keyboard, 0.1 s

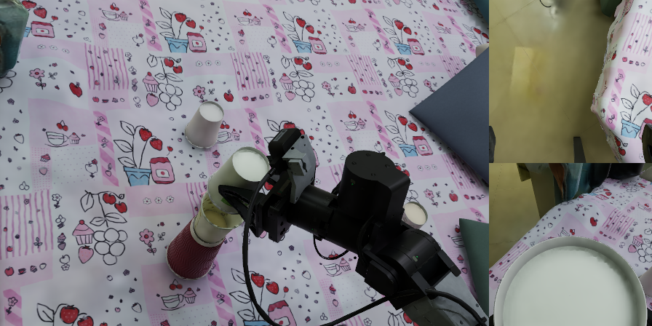R 189 561 367, -75 41 52, 56 -3 83, 61. L -169 525 122, -25 89 39, 83 0 56, 98. Camera 846, 27 79 55, 94 -33 0

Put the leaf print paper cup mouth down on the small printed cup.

R> d1 f3 x1
